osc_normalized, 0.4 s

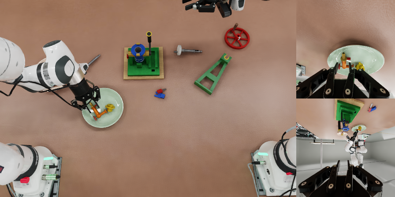R 550 -135 355, -27 95 -14, -96 -28 -2, 31. L 239 282 38, -46 -26 -85, 57 -82 -5, 41. Camera -66 13 1039, 33 1 -94, -2 -100 -2

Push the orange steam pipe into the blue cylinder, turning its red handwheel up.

[0.000, 0.000, 0.000, 0.000, 0.000, 0.000, 0.31, -0.016, -0.009, -0.037, 0.000, 0.000, 0.000, 0.06]
